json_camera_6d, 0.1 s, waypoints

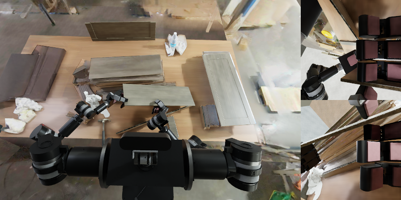R 39 18 1311, 19 -94 29, -26 24 94, 0, tips -18 92 163, -27 104 134, -24 98 88, -21 118 64. L -176 12 1234, 84 -46 -29, -40 -17 -90, 0, tips -15 -100 159, -26 -92 115, -28 -107 89, -28 -125 64. Camera 1370, 0 -43 -90
{"right": {"position": [0.039, 0.018, 1.311], "rotation": [0.948, 0.253, 0.195, -0.256, 0.238, 0.937], "gripper": 0.000, "thumb": [-0.018, 0.092, 0.163], "index": [-0.027, 0.104, 0.134], "middle": [-0.024, 0.098, 0.088], "ring": [-0.021, 0.118, 0.064]}, "left": {"position": [-0.176, 0.012, 1.234], "rotation": [-0.362, -0.872, 0.329, -0.399, -0.174, -0.900], "gripper": 0.000, "thumb": [-0.015, -0.100, 0.159], "index": [-0.026, -0.092, 0.115], "middle": [-0.028, -0.107, 0.089], "ring": [-0.028, -0.125, 0.064]}}

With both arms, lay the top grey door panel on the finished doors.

{"right": {"position": [0.050, 0.012, 1.296], "rotation": [0.959, 0.232, 0.163, -0.213, 0.210, 0.954], "gripper": 0.000, "thumb": [-0.017, 0.092, 0.163], "index": [-0.026, 0.104, 0.134], "middle": [-0.023, 0.098, 0.088], "ring": [-0.020, 0.118, 0.064]}, "left": {"position": [-0.168, 0.011, 1.231], "rotation": [-0.366, -0.871, 0.327, -0.396, -0.172, -0.902], "gripper": 0.000, "thumb": [-0.015, -0.100, 0.159], "index": [-0.025, -0.092, 0.115], "middle": [-0.028, -0.107, 0.088], "ring": [-0.028, -0.125, 0.064]}}
